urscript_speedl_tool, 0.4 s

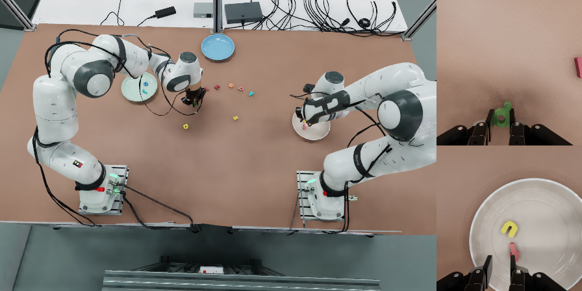R 449 1131 602, 1 100 2, 97 0 -23, 27. L -115 1170 720, -1 100 0, 86 0 51, 23. Camera 1198, 1 93 38, 100 -1 0

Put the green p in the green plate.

speedl(in_tool([0.099, -0.275, -0.004, 0.00, 0.01, 0.72]), a=5) # right
rq_move(55) # right
speedl(in_tool([0.174, -0.177, -0.063, -0.01, -0.01, 0.25]), a=5) # left
rq_move(254) # left
